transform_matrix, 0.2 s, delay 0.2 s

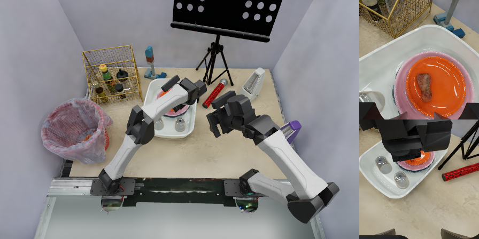R 215 -163 223, 57 41 -71, 59 -81 0, 74. L 396 23 100, 51 48 -72, 73 -68 6, 43. Camera -169 -5 954, 49 1 -87, 1 -100 0
right matrix: 0.576 0.587 0.570 0.215 0.420 -0.810 0.410 -0.163 0.702 0.003 -0.712 0.223; gripper: 0.074
left matrix: 0.460 0.728 0.508 0.396 0.551 -0.683 0.479 0.023 0.696 0.060 -0.716 0.100; gripper: 0.043

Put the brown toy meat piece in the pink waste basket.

right matrix: 0.576 0.587 0.569 0.215 0.420 -0.810 0.410 -0.163 0.702 0.003 -0.713 0.223
left matrix: 0.441 0.726 0.528 0.403 0.558 -0.683 0.471 0.016 0.703 0.087 -0.706 0.090
